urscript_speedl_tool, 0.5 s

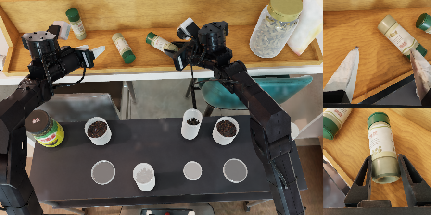R 23 663 536, -71 39 58, 65 7 76, 36. L -208 637 517, 50 38 78, 85 -38 -37, 62. Camera 776, -1 89 45, 100 1 0

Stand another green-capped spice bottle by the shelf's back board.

speedl(in_tool([0.026, -0.158, -0.057, -0.60, -0.05, 0.57]), a=5) # right
rq_move(255) # right
speedl(in_tool([-0.048, 0.155, -0.045, -0.54, -0.62, -1.15]), a=5) # left
rq_move(95) # left
